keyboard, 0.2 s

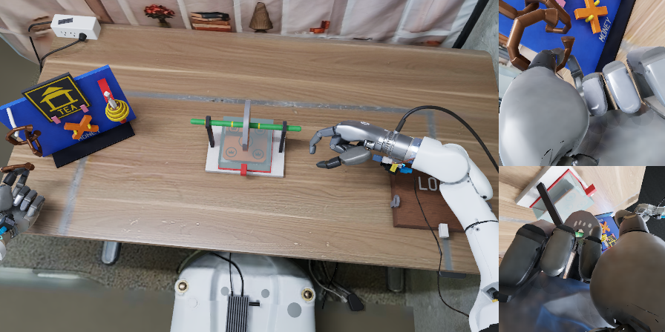R 161 837 376, -68 67 -31, 36 -7 -93, 25, tips -60 -146 231, -57 -180 230, -28 -136 138, -7 -141 132, 7 -153 121. L -572 902 374, 33 -25 91, 7 97 24, 6, tips -58 159 215, -59 175 217, -32 148 126, -15 158 120, 5 161 111. Camera 1036, 0 92 39, 100 0 0

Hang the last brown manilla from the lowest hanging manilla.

R> z3 L> a6 f14 w16 k6 q6 l9 x6
